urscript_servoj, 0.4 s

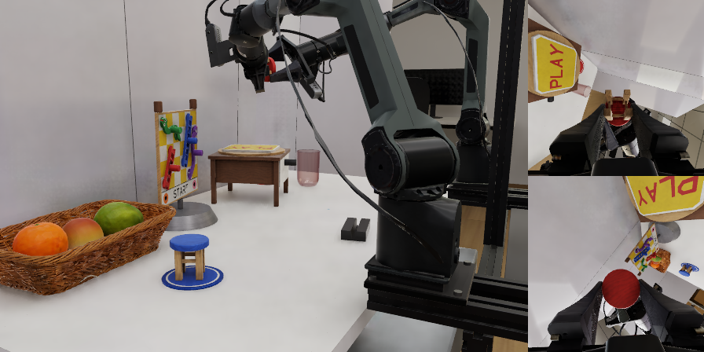R joints -2 92 -68 81 43 38, 449 -167 325, 66 68 -34, -68 34 -65, 57. L joints -32 123 -109 -73 33 -21, 457 -122 330, 40 -87 -29, 30 -17 94, 40. Camera -123 877 282, 48 -86 -18, -87 -49 0
servoj([-0.0263, 1.6047, -1.1925, 1.4195, 0.7486, 0.6719]) # right
rq_move(108) # right
servoj([-0.5617, 2.1478, -1.8952, -1.2749, 0.5702, -0.3681]) # left
rq_move(154) # left

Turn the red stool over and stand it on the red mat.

servoj([-0.0264, 1.6047, -1.1907, 1.4209, 0.7486, 0.6704]) # right
rq_move(123) # right
rq_move(104) # left
